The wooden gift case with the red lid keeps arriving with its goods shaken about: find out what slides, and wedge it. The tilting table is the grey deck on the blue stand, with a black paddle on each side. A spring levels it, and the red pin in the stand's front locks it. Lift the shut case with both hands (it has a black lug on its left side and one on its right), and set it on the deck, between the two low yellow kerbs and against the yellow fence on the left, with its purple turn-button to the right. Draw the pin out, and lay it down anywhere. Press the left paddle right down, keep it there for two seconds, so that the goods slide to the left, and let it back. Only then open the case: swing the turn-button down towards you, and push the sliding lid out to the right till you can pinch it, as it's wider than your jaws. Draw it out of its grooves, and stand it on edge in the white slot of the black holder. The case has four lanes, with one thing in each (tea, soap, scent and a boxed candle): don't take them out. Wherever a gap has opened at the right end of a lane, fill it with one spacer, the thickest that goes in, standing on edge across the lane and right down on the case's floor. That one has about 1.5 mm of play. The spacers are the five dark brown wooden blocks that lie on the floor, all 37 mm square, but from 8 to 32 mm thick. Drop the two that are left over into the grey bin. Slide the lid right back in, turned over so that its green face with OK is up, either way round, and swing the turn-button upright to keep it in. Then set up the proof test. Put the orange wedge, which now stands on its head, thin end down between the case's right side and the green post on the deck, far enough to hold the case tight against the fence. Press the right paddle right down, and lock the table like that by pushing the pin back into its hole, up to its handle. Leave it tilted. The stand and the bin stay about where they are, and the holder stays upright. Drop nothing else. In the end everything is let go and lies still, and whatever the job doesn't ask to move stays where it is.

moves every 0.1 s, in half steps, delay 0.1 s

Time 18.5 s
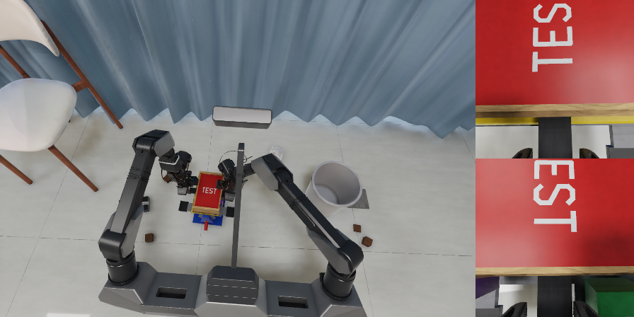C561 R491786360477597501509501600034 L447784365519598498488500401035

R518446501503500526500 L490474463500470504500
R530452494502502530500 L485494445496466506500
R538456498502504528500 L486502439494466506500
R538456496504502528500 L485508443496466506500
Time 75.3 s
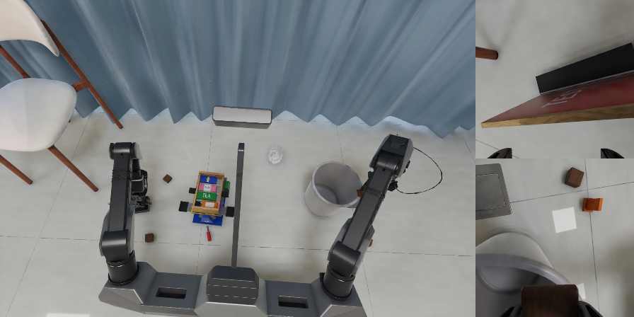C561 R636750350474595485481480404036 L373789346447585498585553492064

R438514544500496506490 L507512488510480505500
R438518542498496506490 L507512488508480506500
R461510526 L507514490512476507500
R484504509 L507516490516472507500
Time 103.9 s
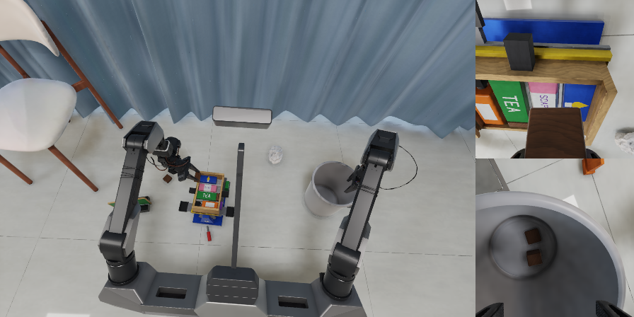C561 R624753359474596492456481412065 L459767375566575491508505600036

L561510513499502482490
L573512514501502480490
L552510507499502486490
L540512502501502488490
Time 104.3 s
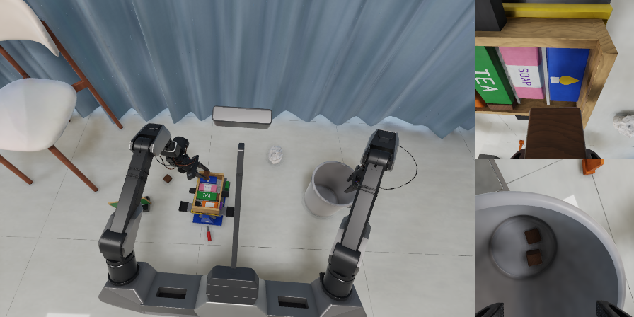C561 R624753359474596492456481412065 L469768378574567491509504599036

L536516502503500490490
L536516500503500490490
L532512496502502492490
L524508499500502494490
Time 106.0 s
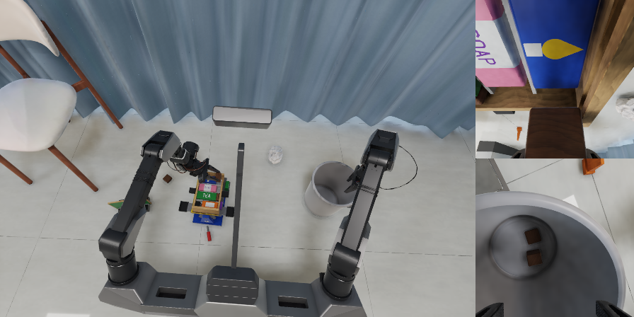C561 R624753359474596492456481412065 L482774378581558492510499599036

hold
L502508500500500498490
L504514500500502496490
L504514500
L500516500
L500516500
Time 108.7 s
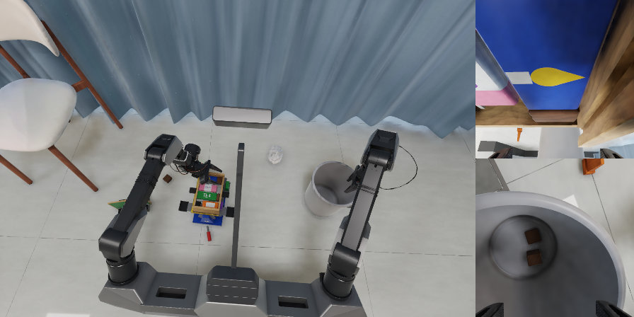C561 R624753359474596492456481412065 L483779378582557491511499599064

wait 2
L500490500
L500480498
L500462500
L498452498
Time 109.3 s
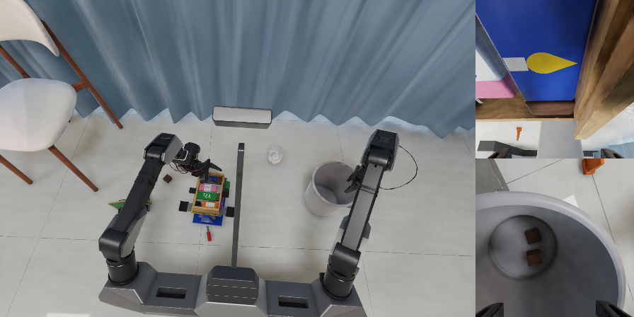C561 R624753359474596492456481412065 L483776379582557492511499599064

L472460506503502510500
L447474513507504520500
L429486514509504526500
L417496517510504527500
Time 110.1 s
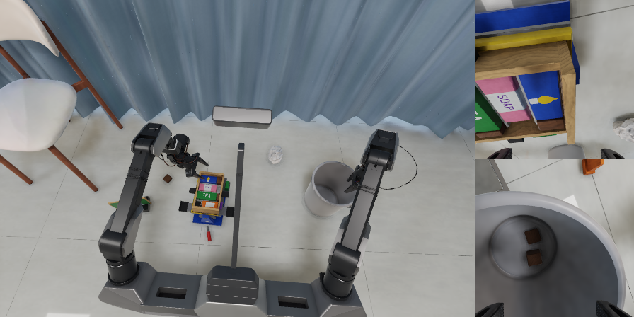C561 R624753359474596492456481412065 L464771382564576493520492598064

L455526515509504522500
L449540519514508527500
L463532512507506520500
L462544508505504520500
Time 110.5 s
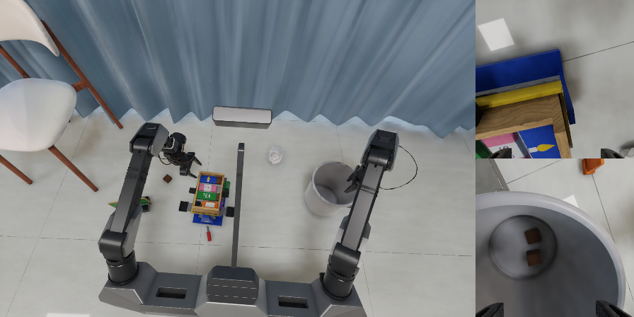C561 R624753359474596492456481412065 L455776386551586498526487596064

L459556514512506527500
L468546508507504520500
L470548506507504520500
L461560512512506529500
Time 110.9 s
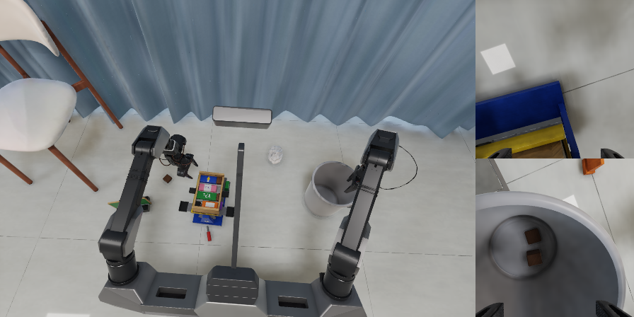C561 R624753359474596492456481412065 L449784388537593502532485594064

L474546505507504520500
L478546499505504520500
L468554506512506529500
L466556508514506533500
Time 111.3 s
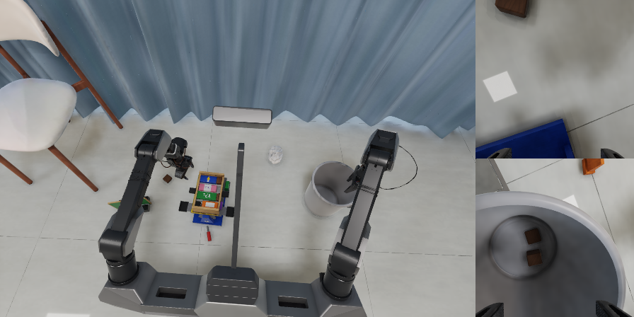C561 R624753359474596492456481412065 L441793391520598509537484591064

L470556496510506533500
L472546494510508533500
L470536494510506533500
L467528492510506533500
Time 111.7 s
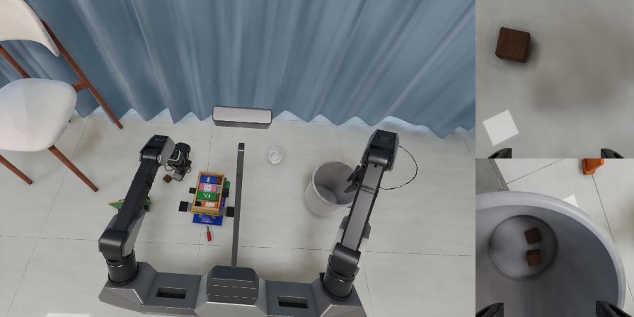C561 R624753359474596492456481412065 L433802393495598518545486588064

L465524490510506533500
L463520482506506534500
L461516480506506536500
L461514480506508534500
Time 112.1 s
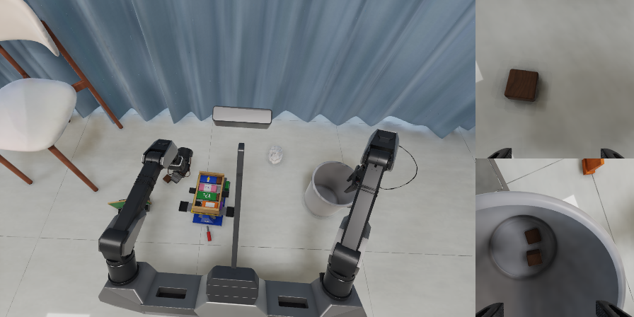C561 R624753359474596492456481412065 L425804394471592527551490586064

L467516480506506528500
L475514481503504520500
L481516483503504516500
L481514485503504512500
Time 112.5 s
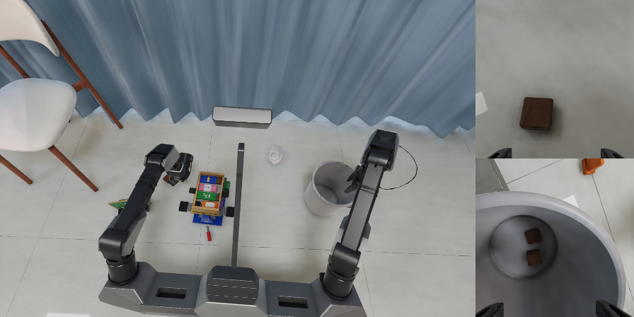C561 R624753359474596492456481412065 L418806393457584534555495583064

L485516483501502510500
L483514483501502510500
L485514487503502510500
L485512487503502510500
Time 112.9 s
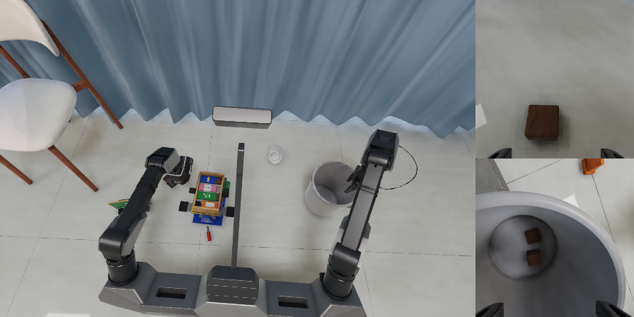C561 R624753359474596492456481412065 L416807392452579537557497582064

L485514485501502510500
L489510487498500506500
L493508488
L496504494
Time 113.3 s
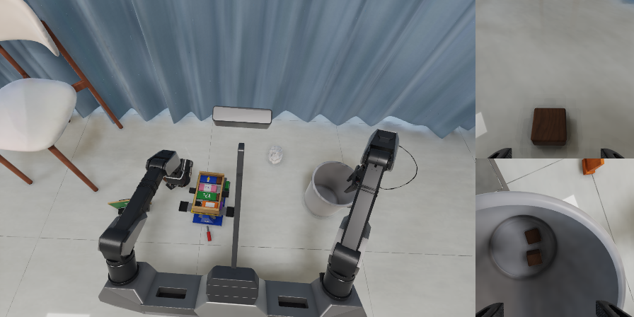C561 R624753359474596492456481412065 L414809391449577539559498581064

L496502494
L496502494
L496502494
L496502496
L496502496
L498502498
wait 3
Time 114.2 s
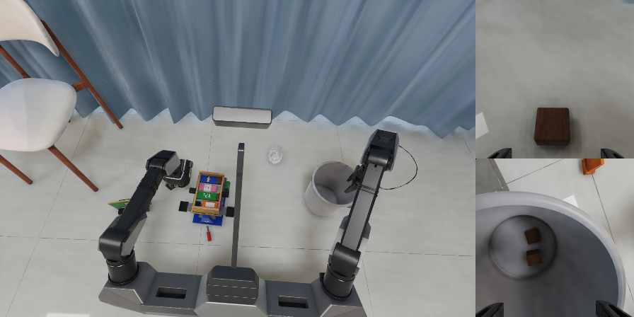C561 R624753359474596492456481412065 L414809390448577538558499581064

hold
L492518502500500500491
L484534503500502500491
L480540501500502500495
L484530499
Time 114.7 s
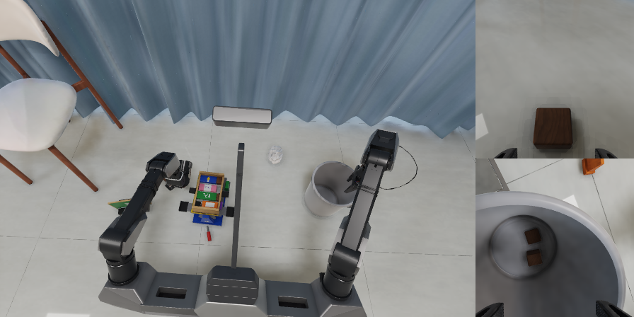C561 R624753359474596492456481412065 L412813391448576539559499581056

L490522505
L492518508
L493516510
L496512504
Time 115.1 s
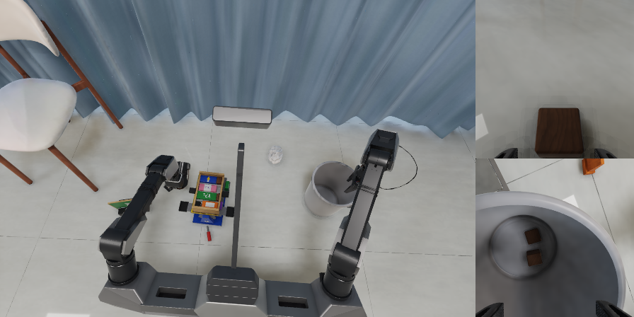C561 R624753359474596492456481412065 L410817391448576539559499581056

L496512504
L496512506
L494512508
L492514506
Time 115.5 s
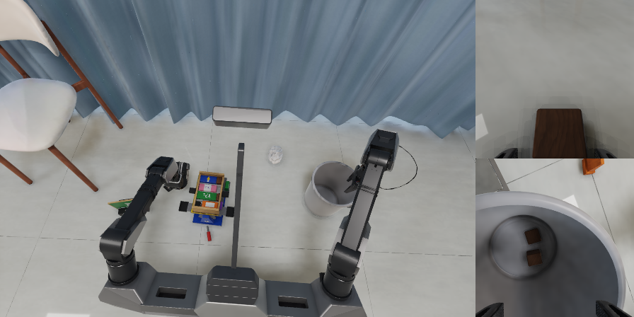C561 R624753359474596492456481412065 L409819392448576538559499581056

L496510504
L498504502
hold
L502500504
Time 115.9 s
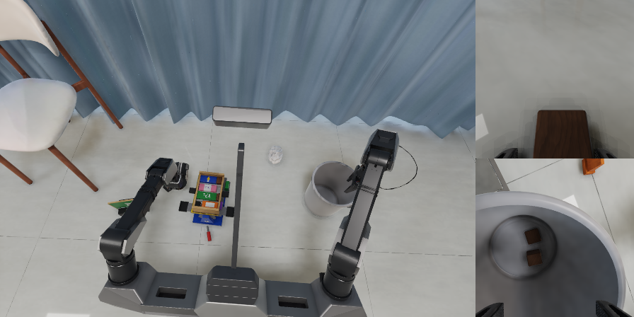C561 R624753359474596492456481412065 L408820392448576538559499581056

L502500504
L502500504
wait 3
L502500504500500500460
L502500504500500500460
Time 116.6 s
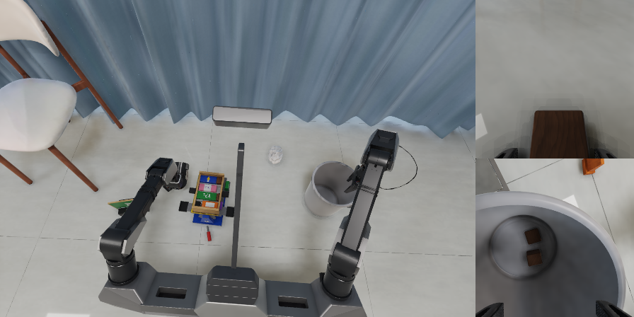C561 R624753359474596492456481412065 L408820393448576539559499581049

L502500504500500500460
L502500500500500500464
L502500500500500500464
L502500500500500500464
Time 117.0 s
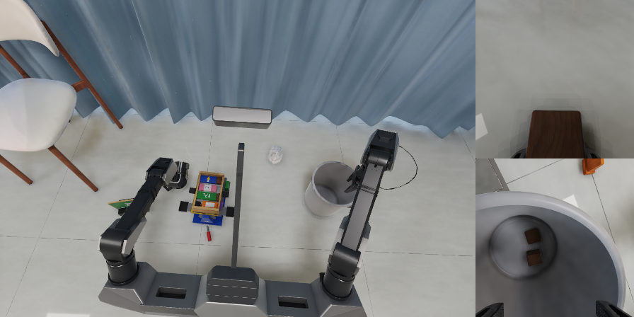C561 R624753359474596492456481412065 L408820393448576538559499581036

L502490500
L502480500
L502460502
L502442506
L522438501497496486490
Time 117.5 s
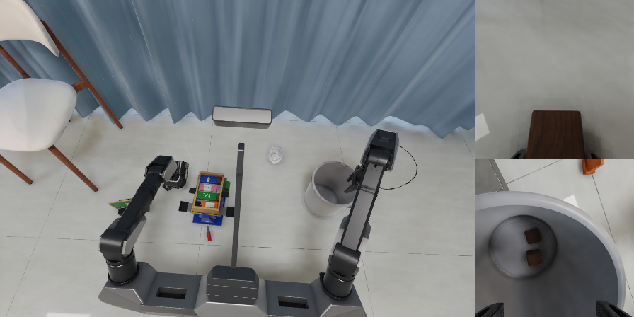C561 R624753359474596492456481412065 L408816392448577538559500581036

L542440496492494472490
L550438493490492467490
L554436491490492467490
L554434491492492466490
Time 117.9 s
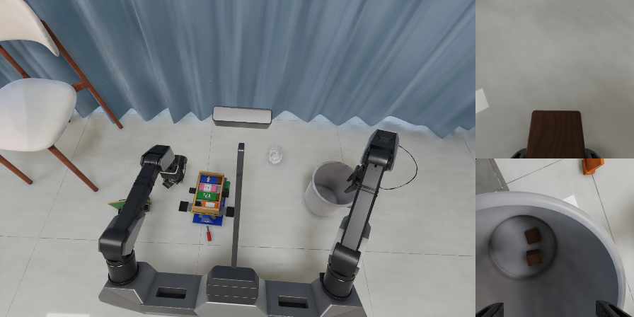C561 R624753359474596492456481412065 L414807390462587530554494584036

L554434491492492464490
L551436489492492464490
L551434489492492464490
L553434487492492464490
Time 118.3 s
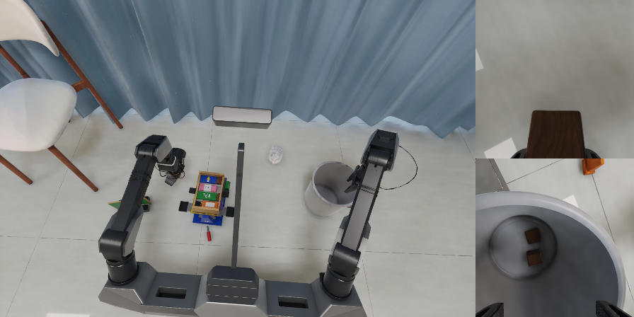C561 R624753359474596492456481412065 L424796387484596522547487588036

L553432487492492466490
L555434483490492467490
L557434481490492465490
L559436479490490465490
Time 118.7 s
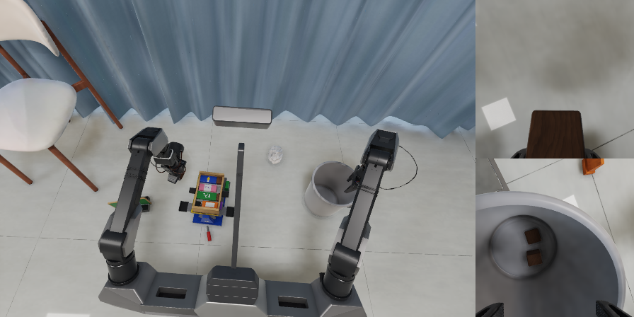C561 R624753359474596492456481412065 L435785383508598515537483591036

L559438477488490467490
L563444474486492467490
L567448474486492467490
L569458472486492467490
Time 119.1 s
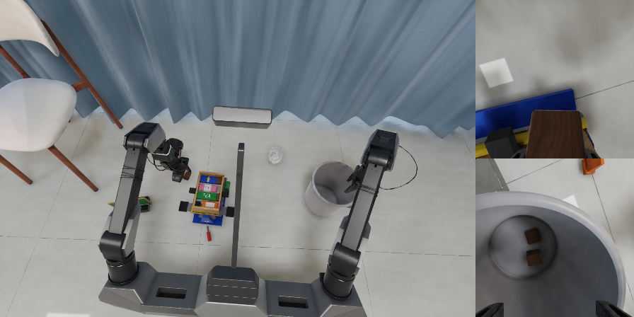C561 R624753359474596492456481412065 L446774379532594508526483595036

L570466470486492467490
L543482480491496480490
L545490481489498481490
L563490478484494473490
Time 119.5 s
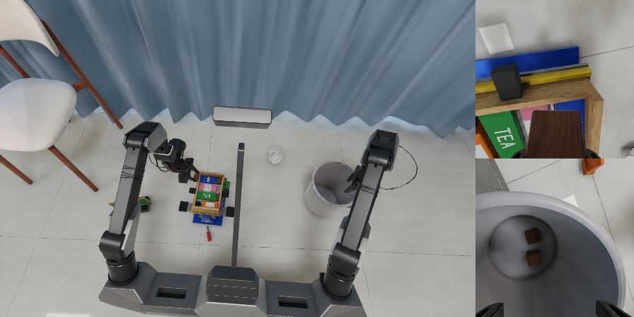C561 R624753359474596492456481412065 L457769374549587502518487597036

L547496483489496483490
L549506483491498482490
L557510487491496476490
L555512483491498478490
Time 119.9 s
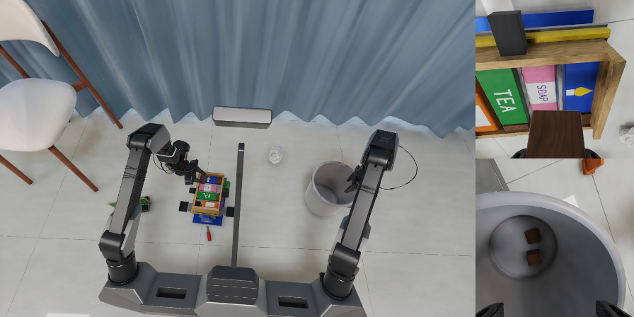C561 R624753359474596492456481412065 L467768371562578498513493599036

L545516481491500484490
L537516488493498486490
L533516490495498488490
L527514490496500492490
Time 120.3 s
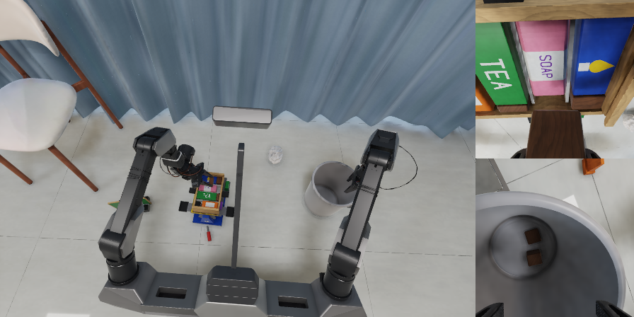C561 R624753359474596492456481412065 L475770369571571495511496599036

L524510493496500492490
L522506495496500492490
L520508493498500494490
L520506493498500494490
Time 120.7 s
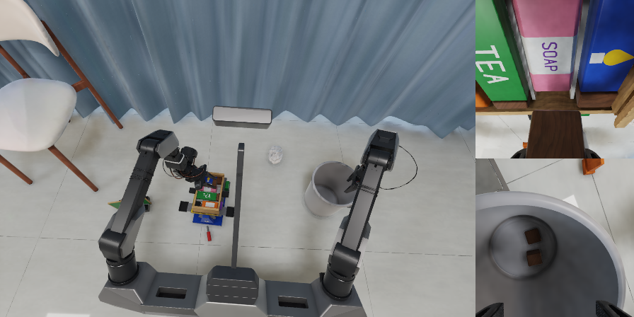C561 R624753359474596492456481412065 L478772368574567493510498599036

L522506493498500494490
L518504495
L512502497
L508500498
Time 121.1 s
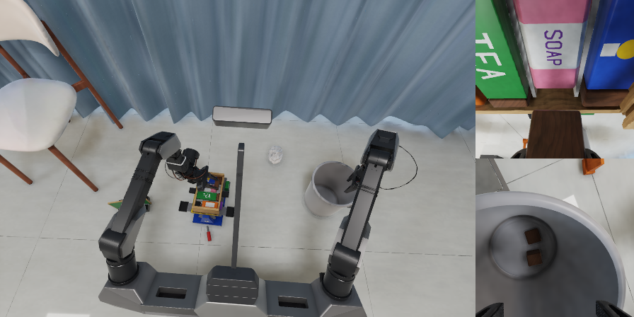C561 R624753359474596492456481412065 L480774367576565493510499599036

L506498500
L506498498
L506498498
L504498498
hold
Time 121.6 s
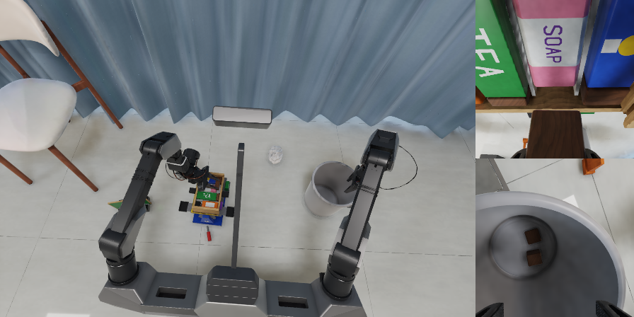C561 R624753359474596492456481412065 L481774367576565493510499599036

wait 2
L504508500496500498490
L506516498496500496490
L504524498
L500526496
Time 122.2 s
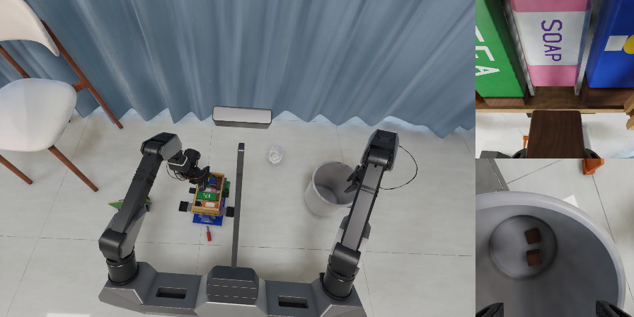C561 R624753359474596492456481412065 L482775367577563492510500599036

L498524500
L498520502
L496520502
L496522500
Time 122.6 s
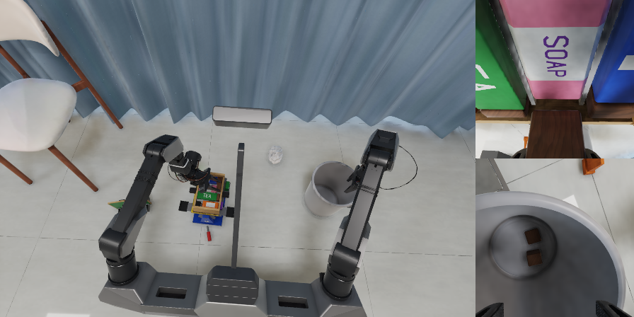C561 R624753359474596492456481412065 L483778367578563491510501599036

L494524500
L494524498
L494516500
L496508500
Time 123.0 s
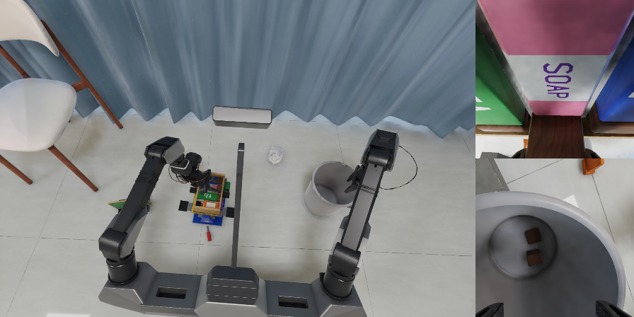C561 R624753359474596492456481412065 L483781366577563491510501599036

L496504502
L496504502
L496504502
L496504502
L496502502
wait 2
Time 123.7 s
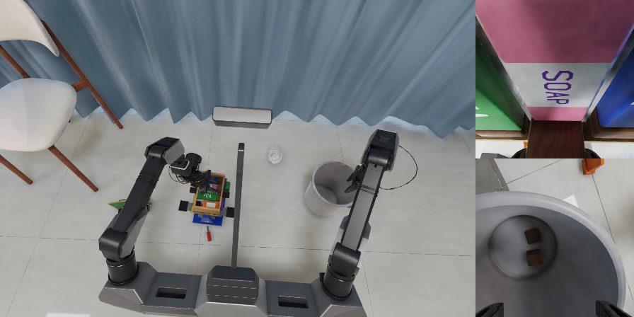C561 R624753359474596492456481412065 L483782366577563491510501599036

L500500504
L500500508
L500500506
L500500504
hold
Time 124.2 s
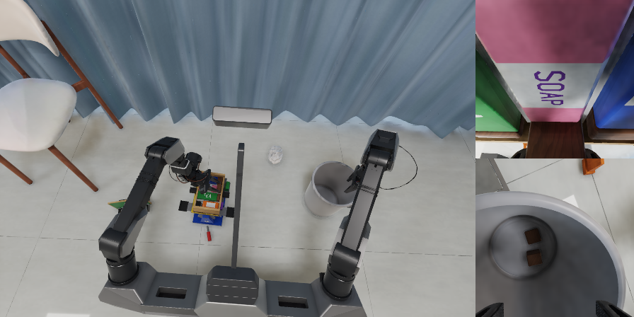C561 R624753359474596492456481412065 L483782367577563491511501599036

hold
L500500502500500500519
L500500502500500500519
L500500502500500500516
hold
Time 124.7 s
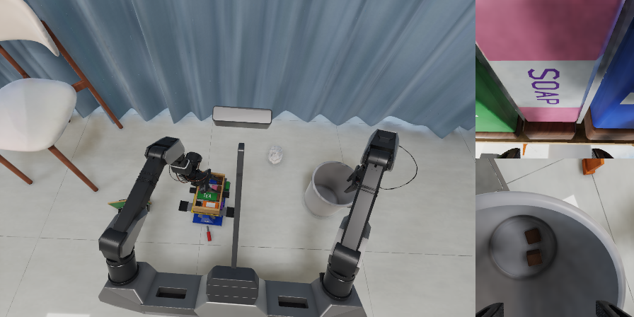C561 R624753359474596492456481412065 L483782368577563491511501599053

hold
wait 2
L500490498
L500480498
L500462500
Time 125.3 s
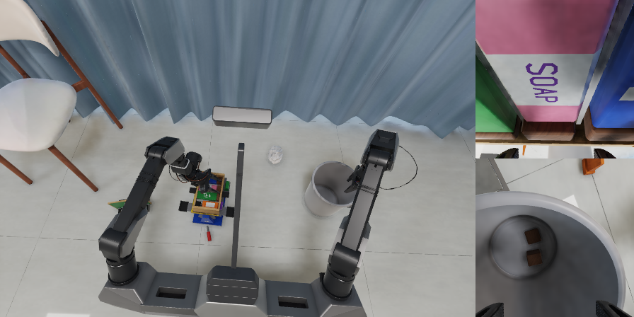C561 R624753359474596492456481412065 L483782368577563491511501599055

L500450502
L472462502500500504500
L444482499498498508500
L424496498497496512500
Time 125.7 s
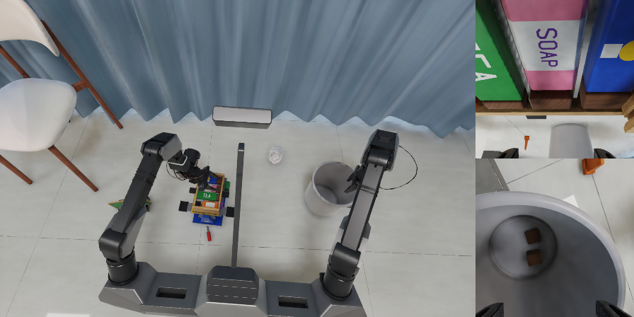C561 R624753359474596492456481412065 L480775368577564491511500599055

L416502497497494512500
L426502496497494510500
L428502494497494512500
L424502494499494512500
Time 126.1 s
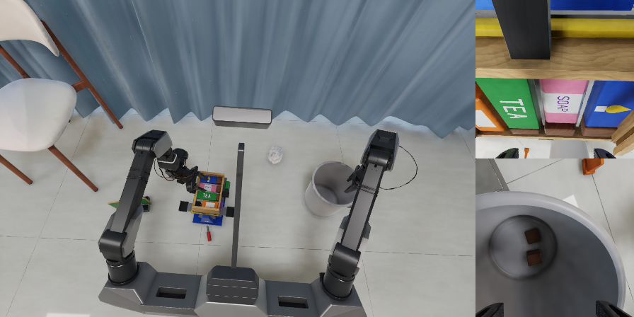C561 R624753359474596492456481412065 L466776367572569492509503600055

L422502494499494512500
L421506492497494512500
L421506490497494512500
L421506490499494512500
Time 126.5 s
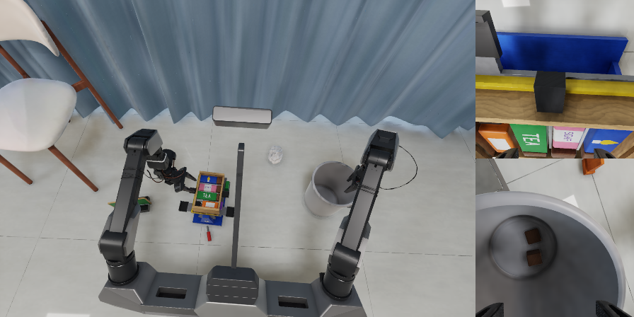C561 R624753359474596492456481412065 L451777366567574494506504600055

L421506490499492514500
L421508490499492514500
L423508490499494512500
L421508488497494512500
